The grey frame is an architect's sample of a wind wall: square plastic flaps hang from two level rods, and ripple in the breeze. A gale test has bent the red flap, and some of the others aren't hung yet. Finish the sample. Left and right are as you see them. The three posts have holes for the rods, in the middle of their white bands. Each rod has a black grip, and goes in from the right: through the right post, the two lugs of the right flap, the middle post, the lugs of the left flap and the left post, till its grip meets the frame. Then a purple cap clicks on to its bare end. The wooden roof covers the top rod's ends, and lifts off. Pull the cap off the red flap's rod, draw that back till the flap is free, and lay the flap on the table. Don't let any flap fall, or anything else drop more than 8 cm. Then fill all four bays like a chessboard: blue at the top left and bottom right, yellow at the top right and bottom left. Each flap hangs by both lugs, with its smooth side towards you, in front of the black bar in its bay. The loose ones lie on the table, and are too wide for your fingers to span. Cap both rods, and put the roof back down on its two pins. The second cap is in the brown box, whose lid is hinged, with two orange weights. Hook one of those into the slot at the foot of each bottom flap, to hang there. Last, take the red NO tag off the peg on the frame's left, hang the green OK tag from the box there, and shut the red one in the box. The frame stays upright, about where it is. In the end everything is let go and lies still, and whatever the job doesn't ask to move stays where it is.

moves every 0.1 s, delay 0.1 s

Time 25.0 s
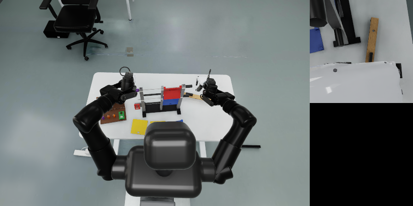C562 R570738407458590511508491599031e596666318 L467717390527596496492506600041e438644310

R500442486501498498500e501469475
R488448485501495497500e493470479
R477455484500492495500
R473476489500493495500
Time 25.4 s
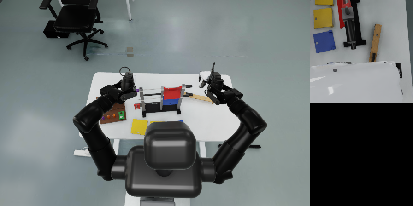C562 R568720401461592508503492600031e596657311 L467717390527596496492506600041e438644310

R476492495500495496500
R481502496499496497500
R485501498499496498500e485492501
R487501498499497499500e485491500
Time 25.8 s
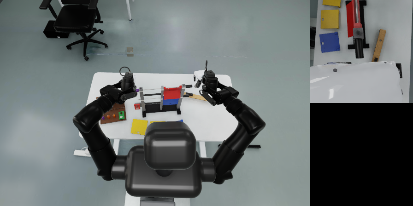C562 R560718398465594504495494600031e592653310 L467717390527596496492506600041e438644310

R489498500501498498500
R490499500501498499500
R492501499500498499500
R491500499500498499500
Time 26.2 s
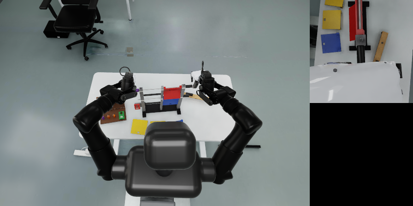C562 R557717398467594504493494600031e588651310 L467717390527596496492506600041e438644310

R491500499500498499500e488494500
R494500499e489495499
R497499500
R498500500
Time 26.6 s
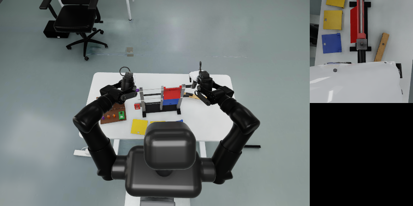C562 R555717397468595503491494599031e585650310 L467717390527596496492506600041e438644310

hold
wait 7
R499503500 L500503500
R498505500 L501505500
R498507500 L502507500e514496498
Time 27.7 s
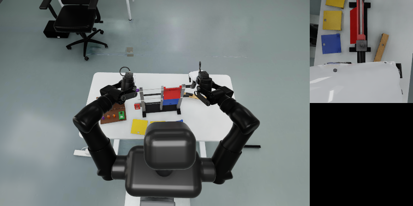C562 R554718397468595503491493599031e585650310 L467717391527596496492506600041e438644310

R499506500 L502507500e518494497
R499506499 L506502499
R499506499e492497500 L504503499
R499506500e491497500 L502505499e514497498
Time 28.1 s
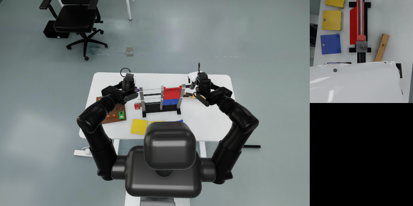C562 R553720397467594503491494599031e585650311 L468719391527596496492506600041e442642310

L502504499e516496497
R499502500 L505501500
R499503500 L503503500
R499504500 L502505500
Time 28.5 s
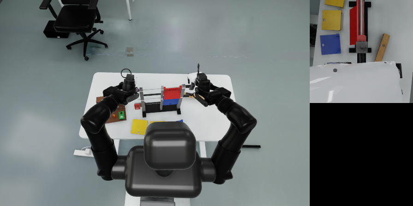C562 R553721397468595503491493599031e583649311 L468720391527596496492506600041e446641309

R499505500 L502506499e511499500
R499505500 L502506499e513499499
R499505500 L504503499
R499505500e493499501 L503504499
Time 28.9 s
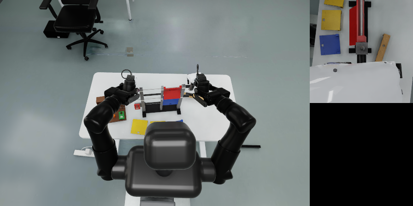C562 R552723397468595503491493599031e582650311 L469722391527596496492506600041e449641309

R499504499e493498500 L501504499
R500501500500500499466 L500503499499500501461
R500500500500500500466 L500502500499500501461
R500500500500500500488 L500501500500499500488
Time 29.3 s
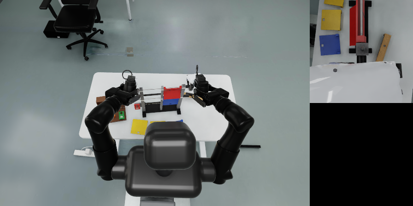C562 R552724397468595503491494599017e580649311 L469723390527596496493506600017e449641309

R500500500500500500488 L500501500500499500488
R500500500500500500488 L500501500500500500488
hold
hold
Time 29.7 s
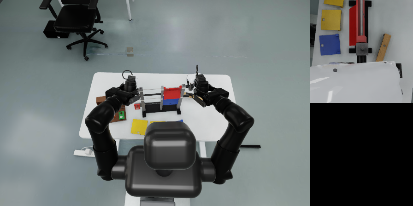C562 R552724397468595503491494599017e580649311 L469723390527596496492506600017e449641309

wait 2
R501500500 L497500499
R502500500 L493500499
L490500499
L489500499
L491500499
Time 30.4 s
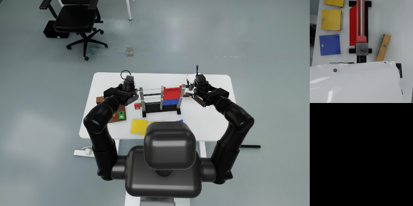C562 R552724397468595503491494599017e580649311 L466723390527596496492506600017e448641309

L492499499
L494498500
L495498500
L496497499
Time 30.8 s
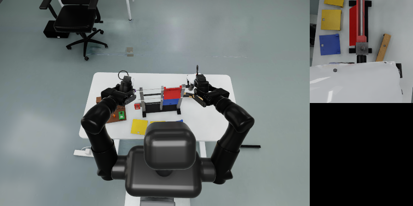C562 R552724397468595503491494599017e581649311 L463723390527596496492506599017e446641308

L497496499
L497496499
L497496498
L497496498
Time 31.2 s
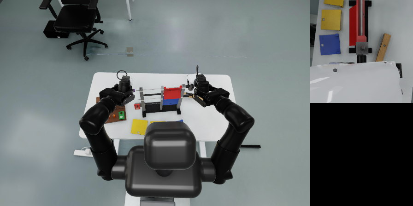C562 R552724397468595503491494599017e581649311 L462722389527596496492506599017e445640307

L498496499
L498496499
Re495498499 L497496498
Re495498499 L497496498
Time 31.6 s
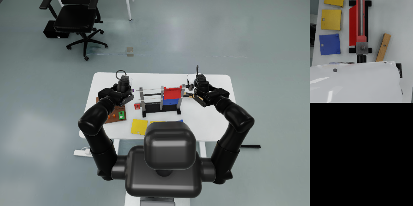C562 R553724397468595503491494599017e580649311 L461721389527596496492506599017e444640306

L497496498
L497496498
L498497499
L499498500
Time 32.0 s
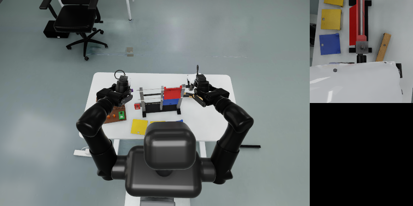C562 R553724397468595503491494599017e579649311 L460720388527596496492506599017e443639305

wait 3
L498501501e500501501
L492508504500500502490e497504506
L485519508501501504490e494508512
L478531509501502505490e490513517
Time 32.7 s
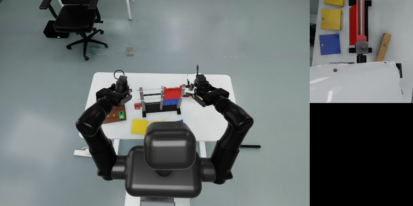C562 R553724397468595503491494599017e579649311 L457722390524597498493504600017e441641308

L474541507500504506490e486517521
L471549505500506507490e483522524
L472556502500507506490e481526525
L476561496499509505490e479530524
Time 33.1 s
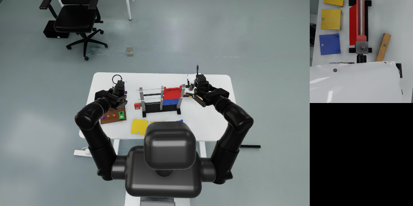C562 R553724397468595503491494599017e579649311 L447736394514599499501501600017e437647314

L480564489498511504490e477533522
L485566482497512501490e476535519
L490566475497513499490e476536516
L497562468497513497490e476536512
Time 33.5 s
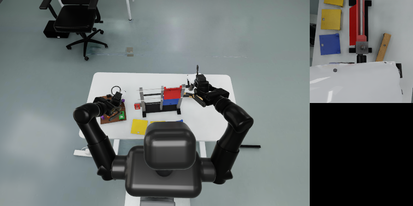C562 R553724397468595503491494599017e579649311 L441760391508600498519501598017e428660322

L502557461496513495490e477535508
L506551458496512493490e478533504
L509543457496511492490e480530501
L510535458496509492490e483526499
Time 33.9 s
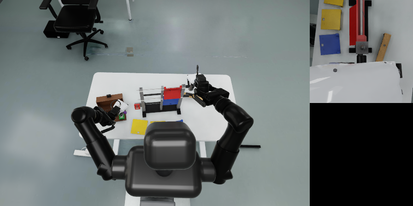C562 R553724397468595503491494599017e579649311 L443780377514599493540501592017e419672325

L510526464496507492490e486520498
L508518472497505494490e490515498
L505510483498503496490e494509499
L502505492e497504499
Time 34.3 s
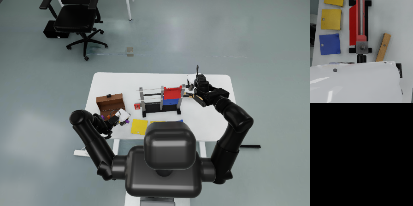C562 R553724397468595503491494599017e579649311 L447789365522597488549500587017e414680324

L501502498
hold
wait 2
L501506500
L500511500
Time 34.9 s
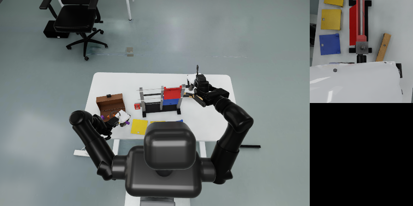C562 R553724397468595503491494599017e579649311 L447790364523596487549500587017e414681324

L500515499
L501511499e489514495
L501508498e486513492
L493510496
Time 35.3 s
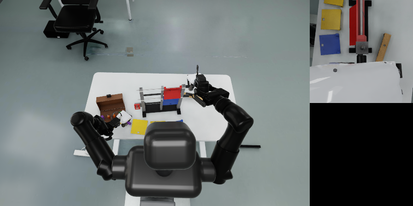C562 R553724397468595503491494599017e579649311 L449794365523596487550499586017e413685324

L496507498
L500502500
L500501499500500500525
L500501499500500500525
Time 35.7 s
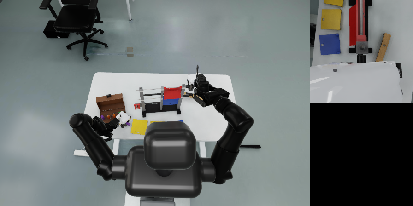C562 R553724397468595503491494599017e579649311 L447796364523596487549500587017e411687323

L500501499500500500516
L501501499500500500505
hold
hold
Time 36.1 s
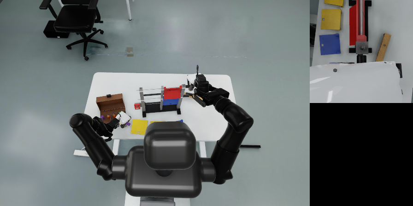C562 R553724397468595503491494599017e579649311 L447796364523596488549500587030e411687323

hold
L501494499
L500488499
L499484501e488490489
L499484502e488490487
